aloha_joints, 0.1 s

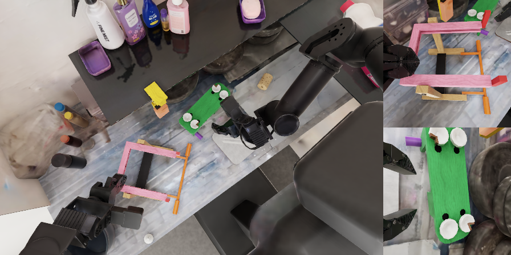R joints -68 -32 135 -114 -104 -29 -64, 316 -82 40, 50 5 -87, 10 -100 0, 69. L joints 95 80 69 -118 -27 -22 -35, 317 350 191, 29 -30 -91, -63 66 -42, 0. Camera 188 155 950, 18 -12 -98, -56 -83 0
[1.654, 1.393, 1.200, -2.059, -0.465, -0.390, -0.603, 0.00, -1.188, -0.559, 2.355, -1.991, -1.820, -0.501, -1.111, 0.67]

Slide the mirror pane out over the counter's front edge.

[1.654, 1.393, 1.200, -2.059, -0.465, -0.390, -0.603, 0.00, -1.180, -0.557, 2.355, -1.982, -1.819, -0.505, -1.107, 0.68]
